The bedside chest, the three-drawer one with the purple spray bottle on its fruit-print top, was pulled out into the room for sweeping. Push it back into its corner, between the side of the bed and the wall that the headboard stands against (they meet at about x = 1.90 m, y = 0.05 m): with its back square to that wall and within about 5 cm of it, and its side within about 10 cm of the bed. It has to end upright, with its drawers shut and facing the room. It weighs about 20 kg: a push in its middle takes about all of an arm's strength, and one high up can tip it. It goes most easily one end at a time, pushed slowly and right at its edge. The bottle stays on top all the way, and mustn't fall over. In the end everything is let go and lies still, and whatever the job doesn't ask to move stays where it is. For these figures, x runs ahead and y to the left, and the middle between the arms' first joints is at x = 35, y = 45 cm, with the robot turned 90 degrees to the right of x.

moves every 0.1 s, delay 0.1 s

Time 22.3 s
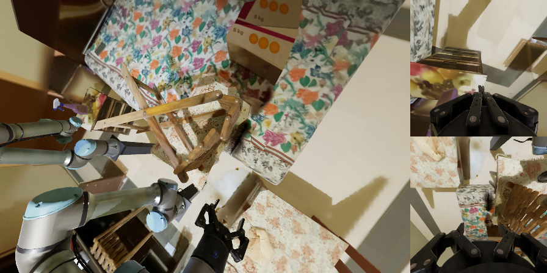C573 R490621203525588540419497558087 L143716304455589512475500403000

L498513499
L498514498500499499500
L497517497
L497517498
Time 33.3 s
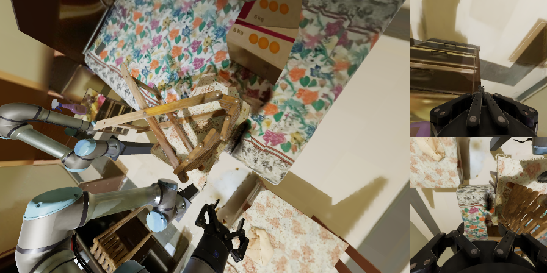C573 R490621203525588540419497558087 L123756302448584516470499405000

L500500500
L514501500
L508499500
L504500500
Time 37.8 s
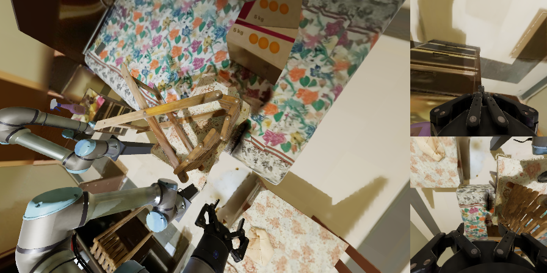C573 R490621203525588540419497558087 L116756300449584519464499407000

hold
L495498501501500501500
L490496503501499502500
L488495504
L488496503501501501500
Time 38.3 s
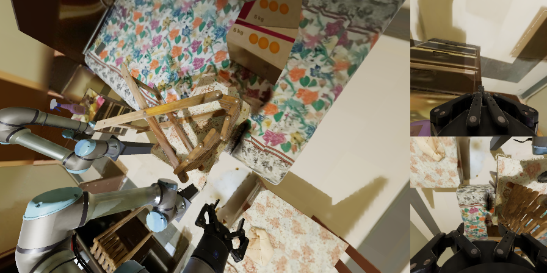C573 R490621203525588540419497558087 L115756301448583520464500407000

L487495504
L486494504501503500500
L484493505501503501500
L481492505501503502500
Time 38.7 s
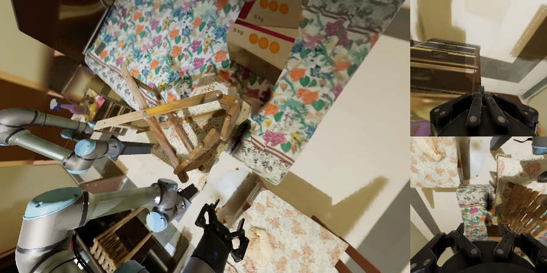C573 R490621203525588540419497558087 L112756301450584520462500408000

L483491505502503503500
L500500500500500500500
L500500500
L512500499
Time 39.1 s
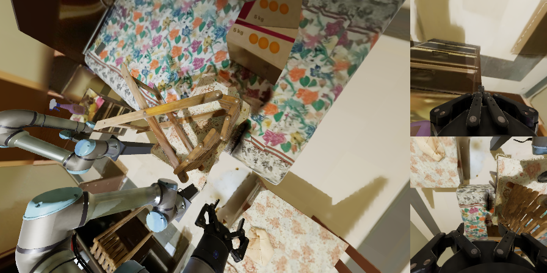C573 R490621203525588540419497558087 L110756301450584522460500409000

L508499500
L503499500
hold
hold
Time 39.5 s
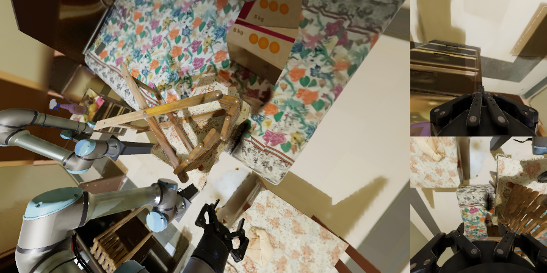C573 R490621203525588540419497558087 L113756301450584521460500408000

L494497500501500501500
L488495501
L485494501501500502500
L485494503501501502500
L486494504501502502500
L500500500500500500500
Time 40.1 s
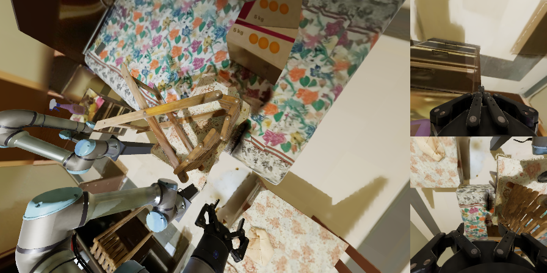C573 R490621203525588540419497558087 L110755301450584522460500408000

L500500500
L513500497
L508501498
L503501499
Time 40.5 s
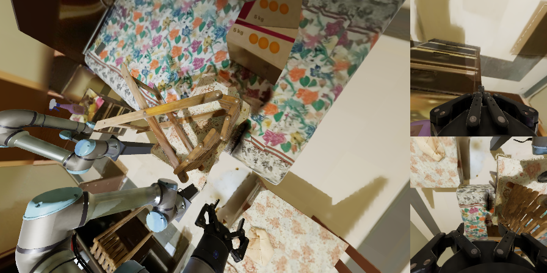C573 R490621203525588540419497558087 L111755300450584522460500408000

hold
L495500501500500501500
L489499503
L487498503501500501500
L488498503501502500500
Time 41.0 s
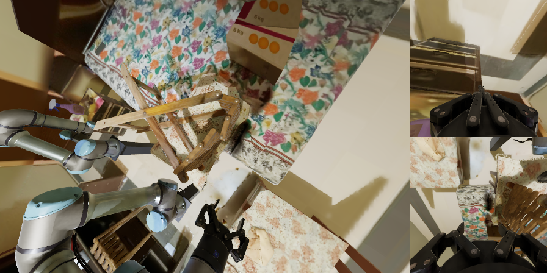C573 R490621203525588540419497558087 L110755301449583522460500408000

L488495504501503501500
L487495504500503501500
L485492505501502502500
L500500500500500500500
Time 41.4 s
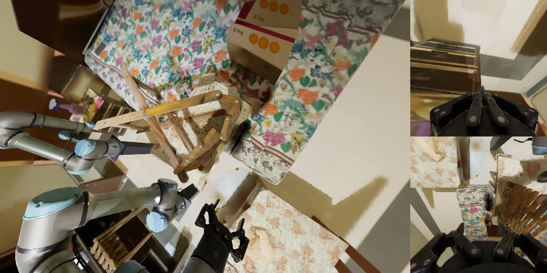C573 R490621203525588540419497558087 L108756301450584523458500409000

L500500500
L511499499
L510499499
L503499500
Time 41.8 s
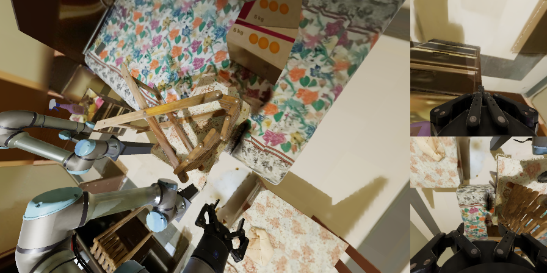C573 R490621203525588540419497558087 L109756301451584523458500409000

hold
hold
L494498501501500501500
L488496501
L485494501501500502500
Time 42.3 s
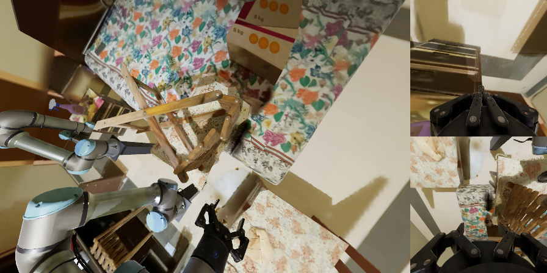C573 R490621203525588540419497558087 L108756301450583523458500409000

L486495501500502501500
L485493504501503501500
L483491506501503501500
L500500500500500500500
